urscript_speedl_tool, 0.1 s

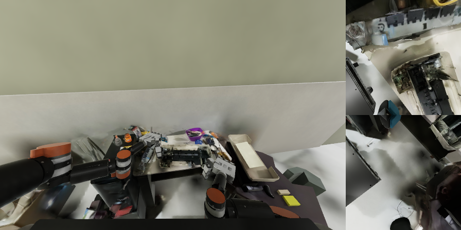R 254 652 351, -20 97 -16, -93 -24 -29, 141, tips -101 -34 150, -164 -200 127, -135 -219 125, -105 -236 123. L -104 600 499, 3 98 -21, -8 21 97, 144, tips -104 36 147, -156 203 128, -127 221 126, -94 234 127. Base. Camera 754, 0 50 87, 100 0 0

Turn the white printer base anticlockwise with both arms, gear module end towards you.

speedl(in_tool([0.000, 0.000, 0.000, 0.00, 0.00, 0.00]), a=5) # right
rq_move(1) # right
set_thumb([0.000, 0.000, 0.000]) # right
set_index([0.000, 0.000, 0.000]) # right
set_middle([0.000, 0.000, 0.000]) # right
set_ring([0.000, 0.000, 0.000]) # right
speedl(in_tool([0.000, 0.000, 0.000, 0.00, 0.00, 0.00]), a=5) # left
rq_move(1) # left
set_thumb([0.000, 0.000, 0.000]) # left
set_index([0.000, 0.000, 0.000]) # left
set_middle([0.000, 0.000, 0.000]) # left
set_ring([0.000, 0.000, 0.000]) # left
set_base([0.047, 0.008, -0.06])
